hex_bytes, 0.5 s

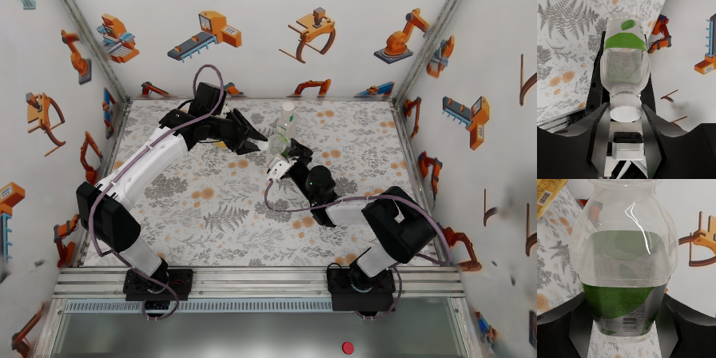R 62 752 535, -54 -6 84, 57 -76 31, 54. L -22 671 496, 66 65 38, 53 -76 39, 31. Camera 944, 1 87 49, 100 -1 0

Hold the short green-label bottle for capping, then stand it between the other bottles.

8028017FC80E80480078E7FA82683C808818C87C9C
